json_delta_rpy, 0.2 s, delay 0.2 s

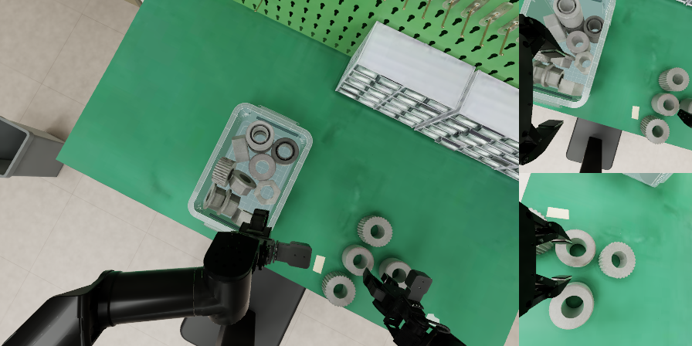R 485 -249 96, 32 16 -93, 15 -98 -12, 61. L 463 162 237, 8 -14 -99, -96 -28 -4, 106. Camera 567 216 967, 7 3 -100, 43 -90 0

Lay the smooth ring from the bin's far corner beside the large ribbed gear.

{"right": {"position": {"x": -9.2, "y": -5.8, "z": 27.9}, "rotation": {"roll": 0.3, "pitch": 0.0, "yaw": 0.0}, "grip": 1.00}}
